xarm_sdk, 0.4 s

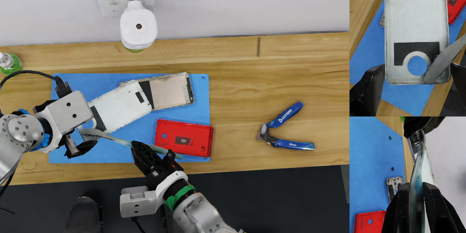R 216 31 128, 67 63 -38, 52 -4 85, 14. L 259 126 119, 26 -50 -82, -87 -48 2, 69. Camera 144 9 864, 18 -6 -98, 1 -100 6
right.set_servo_cartesian([216.2, 30.6, 128.2, 114.2, -20.6, 124.2])
right.set_gripper_position(153)
left.set_servo_cartesian([259.0, 125.9, 118.7, 178.4, -34.5, -60.1])
left.set_gripper_position(733)

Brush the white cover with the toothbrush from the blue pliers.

right.set_servo_cartesian([233.0, 13.5, 133.3, 116.1, -19.2, 123.6])
right.set_gripper_position(0)
left.set_servo_cartesian([258.9, 126.0, 118.7, 178.4, -34.5, -60.1])
left.set_gripper_position(297)
